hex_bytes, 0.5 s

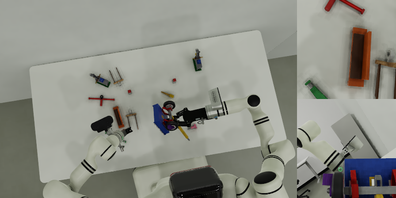R 103 1160 99, -95 24 -20, -4 55 83, 22. L -119 1307 62, 14 96 25, 90 -23 37, 18. Camera 1385, -1 99 16, 100 1 0

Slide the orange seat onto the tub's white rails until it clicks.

7D07C47C88AD989763FFF7B57778BF99D7E88CBB3C
